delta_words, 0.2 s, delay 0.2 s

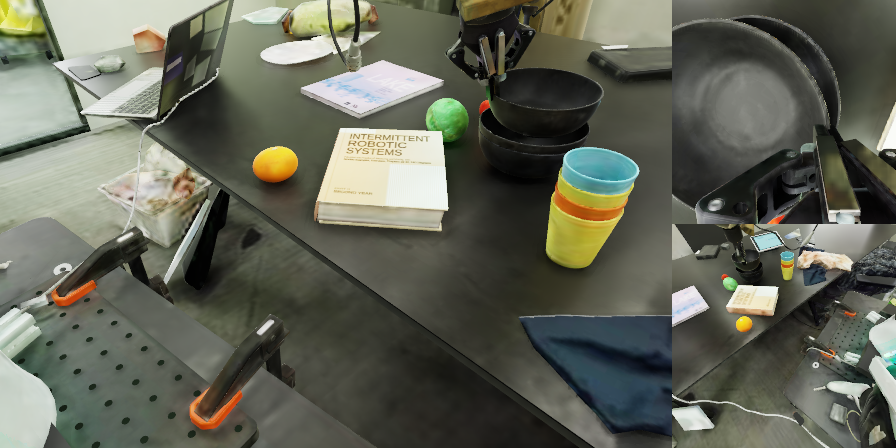R 236 274 708, 24 97 3, -97 24 -8, 4. Camera 410, -2 60 80, 100 3 0

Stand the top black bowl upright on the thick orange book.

R left 8 up 35 near 7 tipnear 1 tipleft 1 close 4
